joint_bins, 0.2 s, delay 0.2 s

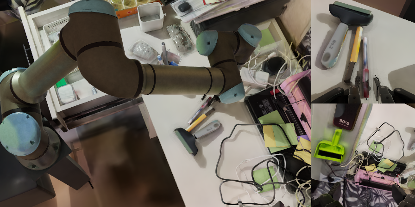R joints 44 -126 110 -95 -70 -41, 378 -368 433, 47 1 -88, 0 100 1, 88. L joints 61 -47 78 -97 -108 -33, 560 56 22, -49 -8 -87, -15 99 0, 25. Camera 115 -175 1371, 21 24 -95, 76 -65 0

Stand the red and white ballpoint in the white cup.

128 128 128 128 128 128 255 128 128 128 128 128 128 0
